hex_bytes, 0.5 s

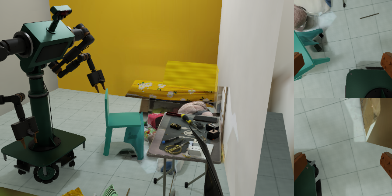R -699 858 1552, 21 97 -13, -48 -1 -88, 72. L -356 720 2159, 36 91 -19, -44 -2 -90, 72. Base. Head 0 39. Camera 843, 0 34 94, 100 0 0

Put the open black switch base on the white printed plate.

8008008008008008000038008008008008008000279318217A9800800
